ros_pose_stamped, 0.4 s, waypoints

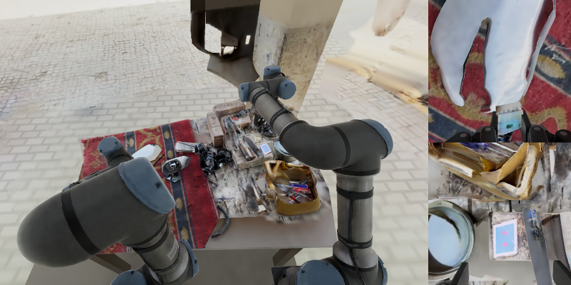R 680 -284 198, -26 -6 -96, -23 97 0, 88. L 461 354 116, 12 -8 -99, 68 74 2, 27. Camera -73 33 1000, 65 -3 -76, -5 -100 0
right_pose: {position: {x: 0.6801, y: -0.2844, z: 0.1977}, orientation: {x: 0.114, y: -0.985, z: 0.017, w: 0.132}}
right_gripper: {position: 0.0876}
left_pose: {position: {x: 0.4611, y: 0.3542, z: 0.1156}, orientation: {x: 0.363, y: 0.929, z: -0.017, w: 0.072}}
left_gripper: {position: 0.0268}

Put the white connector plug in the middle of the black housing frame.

right_pose: {position: {x: 0.6802, y: -0.2844, z: 0.1978}, orientation: {x: 0.114, y: -0.985, z: 0.017, w: 0.132}}
left_pose: {position: {x: 0.4712, y: 0.5235, z: 0.1153}, orientation: {x: 0.257, y: 0.956, z: -0.027, w: 0.137}}
left_gripper: {position: 0.0004}
